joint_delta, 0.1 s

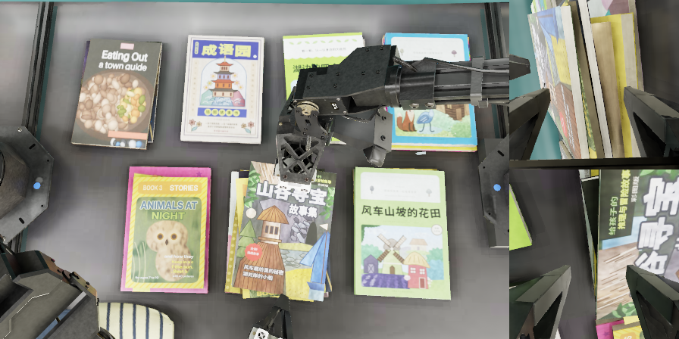R joints -9 18 9 -172 -63 -5, 33 -48 90, -13 2 -99, -98 13 13, 40. L joints -42 60 -36 62 97 -30, -201 -27 61, 85 -37 -37, -34 13 -93, 53. Camera -169 0 809, 25 2 -97, 2 -100 -2

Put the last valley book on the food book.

R500505498499498501499 L500500500500500500501
